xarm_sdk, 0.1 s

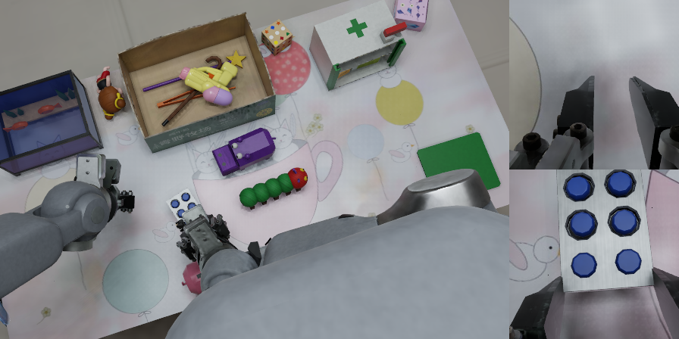R 280 102 50, 47 15 -87, 29 -96 0, 54. L 379 226 78, 25 -10 -96, -34 -94 1, 22. Camera 99 33 1221, 21 -7 -97, -31 -95 0
right.set_servo_cartesian([279.9, 102.3, 49.8, -179.9, -29.8, 16.9])
right.set_gripper_position(521)
left.set_servo_cartesian([378.6, 225.7, 77.6, 179.6, -15.5, -19.8])
left.set_gripper_position(208)

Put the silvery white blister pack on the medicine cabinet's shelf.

right.set_servo_cartesian([283.6, 101.7, 51.4, -179.8, -30.0, 16.6])
right.set_gripper_position(124)
left.set_servo_cartesian([378.7, 225.7, 77.7, 179.6, -15.5, -19.8])
left.set_gripper_position(217)
